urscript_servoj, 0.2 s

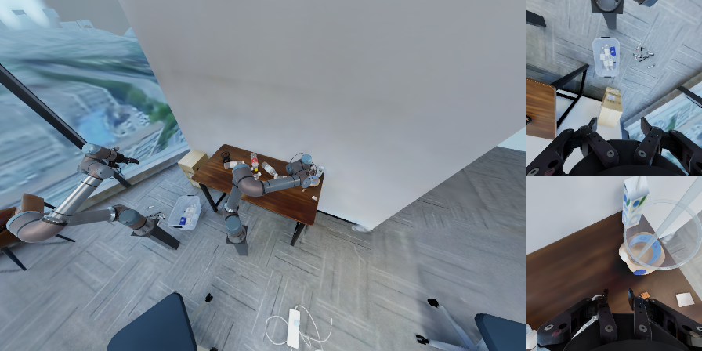R joints 26 -68 79 -110 -84 -197, 449 -953 78, 17 -9 -98, -71 -70 -6, 42. L joints 72 -127 111 -101 -82 -16, 370 469 261, 48 0 -88, -2 100 -1, 87. Camera -422 -669 1125, 65 5 -76, 7 -100 0
servoj([0.4613, -1.1854, 1.3740, -1.9261, -1.4575, -3.4315]) # right
rq_move(132) # right
servoj([1.2640, -2.2098, 1.9357, -1.7708, -1.4275, -0.2851]) # left
rq_move(1) # left

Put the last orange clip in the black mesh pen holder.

servoj([0.3607, -1.2124, 1.4286, -1.9805, -1.4751, -3.5717]) # right
rq_move(133) # right
